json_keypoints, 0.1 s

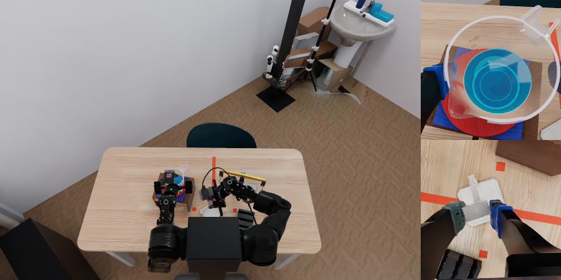R 247 14 154, -7 45 -89, 98 19 2, 27. L 342 175 204, 81 1 -58, 2 -100 1, 95. Camera -180 -2 1279, 57 1 -82, 1 -100 -1
{"right": {"points": [255.1, -40.4, 260.7, 224.1, 9.1, 153.3, 270.1, 18.1, 154.3]}, "left": {"points": [244.2, 173.5, 273.6, 343.4, 117.4, 204.6, 340.5, 232.8, 203.2]}}

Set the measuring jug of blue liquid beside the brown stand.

{"right": {"points": [255.1, -41.5, 259.7, 231.6, 8.9, 152.1, 263.2, 15.0, 152.9]}, "left": {"points": [245.2, 174.0, 272.1, 344.6, 119.4, 203.3, 341.5, 232.5, 202.1]}}
